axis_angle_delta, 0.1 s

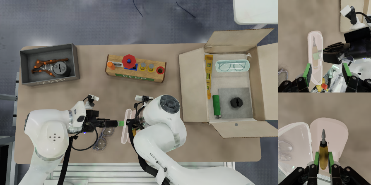R 376 29 26, -27 36 -89, -12 -93 -34, 22. L 402 97 110, -2 -82 -57, -2 -57 82, 68. Camera 445 -2 904, 11 1 -99, 1 -100 -1

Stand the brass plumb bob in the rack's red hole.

right position: 0.8 -1.1 3.1; rotation: 0.70 -0.57 0.43 0.3; gripper: 0.0
left position: 0.0 0.0 0.0; rotation: -0.32 -0.46 0.83 0.1; gripper: 6.8
